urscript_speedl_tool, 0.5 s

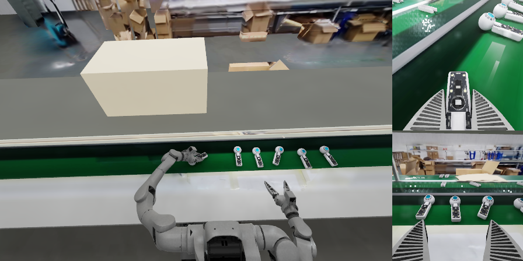R 499 1110 434, 0 36 93, 100 0 1, 119. L -1 1252 722, 61 70 37, 52 0 -85, 50. Camera 1270, -2 78 63, 100 3 0

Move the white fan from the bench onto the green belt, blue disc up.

speedl(in_tool([0.000, 0.000, 0.000, 0.00, 0.00, 0.00]), a=5) # right
rq_move(2) # right
speedl(in_tool([0.000, 0.000, 0.000, 0.00, 0.00, 0.00]), a=5) # left
rq_move(77) # left
